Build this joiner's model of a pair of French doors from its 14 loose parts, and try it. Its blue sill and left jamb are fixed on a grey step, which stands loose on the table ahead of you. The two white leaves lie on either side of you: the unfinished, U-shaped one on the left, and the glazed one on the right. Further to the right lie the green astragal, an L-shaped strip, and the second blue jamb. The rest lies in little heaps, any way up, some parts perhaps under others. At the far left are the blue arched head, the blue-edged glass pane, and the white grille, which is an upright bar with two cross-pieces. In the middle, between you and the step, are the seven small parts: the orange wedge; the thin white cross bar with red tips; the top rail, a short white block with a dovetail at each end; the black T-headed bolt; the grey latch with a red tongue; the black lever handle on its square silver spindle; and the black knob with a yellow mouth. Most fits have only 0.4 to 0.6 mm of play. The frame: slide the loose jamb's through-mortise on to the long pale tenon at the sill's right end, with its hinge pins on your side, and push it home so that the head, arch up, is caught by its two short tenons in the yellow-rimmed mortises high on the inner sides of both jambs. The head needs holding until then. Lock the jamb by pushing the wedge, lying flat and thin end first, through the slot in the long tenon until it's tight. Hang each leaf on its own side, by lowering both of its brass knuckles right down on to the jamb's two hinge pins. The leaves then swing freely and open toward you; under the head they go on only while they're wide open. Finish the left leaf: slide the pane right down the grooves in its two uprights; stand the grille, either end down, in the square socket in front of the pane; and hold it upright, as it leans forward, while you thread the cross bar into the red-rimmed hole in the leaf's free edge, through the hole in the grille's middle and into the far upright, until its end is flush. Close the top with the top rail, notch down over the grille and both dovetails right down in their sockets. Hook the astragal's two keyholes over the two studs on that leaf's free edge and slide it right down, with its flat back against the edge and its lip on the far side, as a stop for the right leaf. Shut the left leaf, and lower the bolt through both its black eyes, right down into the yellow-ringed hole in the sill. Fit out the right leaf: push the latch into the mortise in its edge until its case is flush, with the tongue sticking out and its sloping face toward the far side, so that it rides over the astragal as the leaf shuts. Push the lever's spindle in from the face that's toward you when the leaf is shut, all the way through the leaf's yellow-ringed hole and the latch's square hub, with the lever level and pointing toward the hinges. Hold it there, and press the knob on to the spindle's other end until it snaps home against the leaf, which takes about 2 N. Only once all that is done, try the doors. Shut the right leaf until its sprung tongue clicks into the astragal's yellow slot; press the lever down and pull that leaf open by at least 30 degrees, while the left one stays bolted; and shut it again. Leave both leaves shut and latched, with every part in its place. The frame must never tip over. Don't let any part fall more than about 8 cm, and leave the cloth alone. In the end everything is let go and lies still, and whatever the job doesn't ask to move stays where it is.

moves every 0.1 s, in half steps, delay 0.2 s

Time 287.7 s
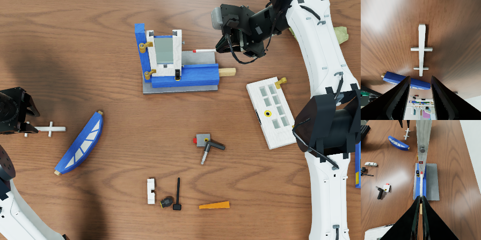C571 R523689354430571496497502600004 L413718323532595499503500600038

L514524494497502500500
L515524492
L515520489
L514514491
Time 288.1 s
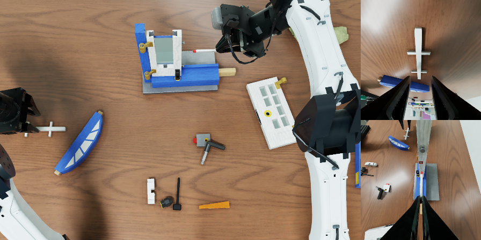C571 R523689354430571496497502600004 L413720324531595500502499600038

L514512491
L514512491
L514512491
L514512491
L511508494
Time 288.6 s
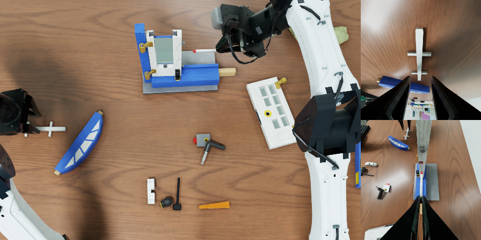C571 R523689354430571496497502600004 L413721324531595500502499600038

L508506497
L504504498
hold
hold
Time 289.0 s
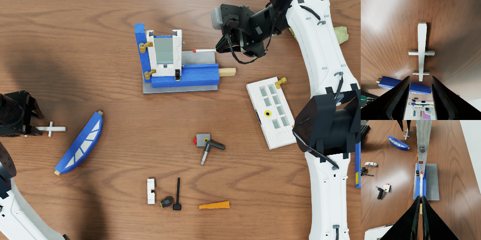C571 R523689354430571496497502600004 L415722323532595499503500600038

hold
L500504500
L500508500
L501514499
L501516499
L504516498
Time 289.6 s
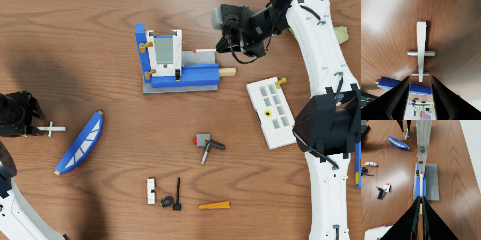C571 R523689354430571496497502600004 L415723323532595499503500600038

L503514500
L503512500
L500510500
L500504500
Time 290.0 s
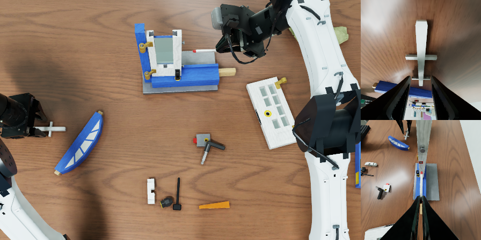C571 R523689354430571496497502600004 L415726323532595499503500600038

hold
hold
hold
L500500500500498500463
L500500500500500500463
